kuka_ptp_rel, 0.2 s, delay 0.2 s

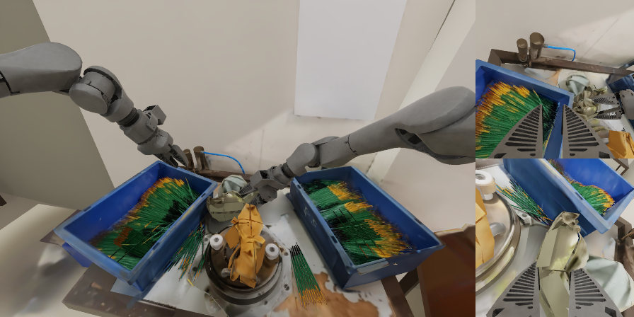R joints 25 -25 -145 -65 53 27 28, 444 6 68, 11 64 -76, 88 30 37, 60. L joints -31 71 98 -100 -133 55 29, 458 226 252, 41 -31 -85, -20 -95 25, 35. Base. Camera -116 26 636, 85 -1 -53, 0 -100 2

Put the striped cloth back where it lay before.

R: PTP_REL {A1 0.81, A2 -1.94, A3 -1.98, A4 -4.63, A5 -6.79, A6 -0.31, A7 -10.65}
R: GRIP(19.5)
L: GRIP(36.0)
